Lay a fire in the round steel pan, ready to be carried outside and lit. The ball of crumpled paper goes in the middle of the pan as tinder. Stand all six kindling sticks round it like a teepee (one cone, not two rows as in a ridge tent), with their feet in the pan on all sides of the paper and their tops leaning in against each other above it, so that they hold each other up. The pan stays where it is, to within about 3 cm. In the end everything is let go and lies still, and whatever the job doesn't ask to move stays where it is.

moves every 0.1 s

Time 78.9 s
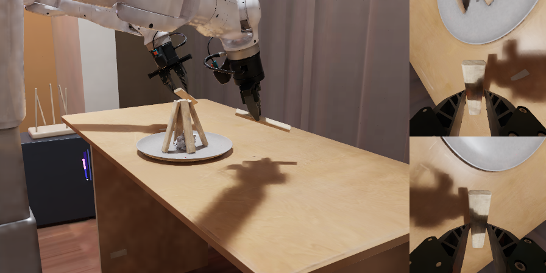C516 R535566518526595519519476595024e481494437 L486566596543590493411543514024e381491605

R475495498506517507490 L489493477487492499490
R474495499507516507490 L489494477486492499490e484509501
R474496499508516507490 L490494478486491500490e484509501
R474497499508516508490 L489496477487491501490
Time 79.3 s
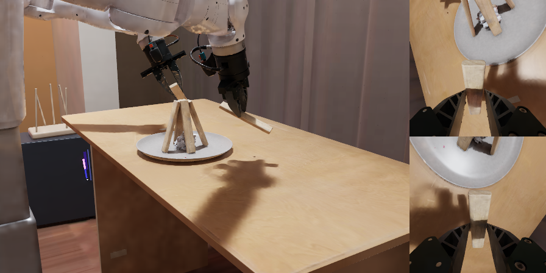C516 R524563518521595523544470585024e479495431 L482564587545587481411545493024e375493606

R475498500508516508490 L489497477487491501490
R475498500509516508490 L489497476487490501490
R474498500509515508490 L489498477488490501490
R474500500509514508490 L490498476488491502490
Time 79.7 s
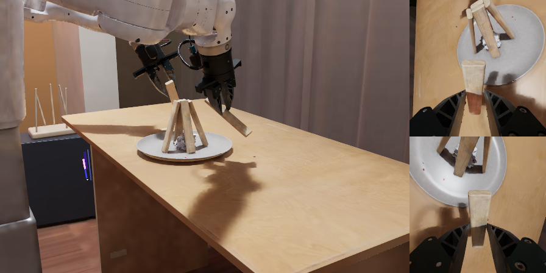C516 R513562519515594532568467565024e476498424 L478562576547583471413539470024e370495606

R474500501509514509490 L490499476488490502490
R474502500509514509490 L491500476489489502490
R475502501510514509490 L490501475489489503490
R473504501510514510490 L492502474489489503490
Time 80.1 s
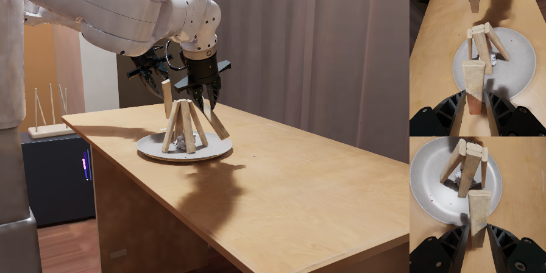C516 R504561520511590541582468548024e472501418 L475562568550580466418531453024e366497606

R474505502510514511490 L492503475489489503490
R474507503510513511490 L493505474490489503490
R474508503509513511490 L494506475490488503490
R475511505509512512490 L496507473490488503490
